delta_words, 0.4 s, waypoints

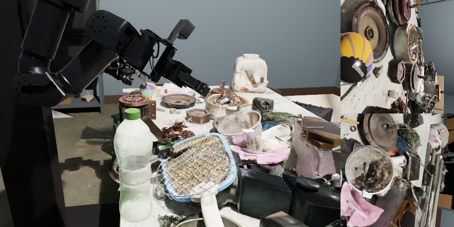R 88 220 788, 75 58 32, 40 -2 -92, 107. L -153 374 1484, 78 31 -54, -57 0 -82, 107. Camera 476, 0 34 94, 100 -1 0

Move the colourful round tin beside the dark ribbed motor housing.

L right 19 down 34 near 13 tipaway 0
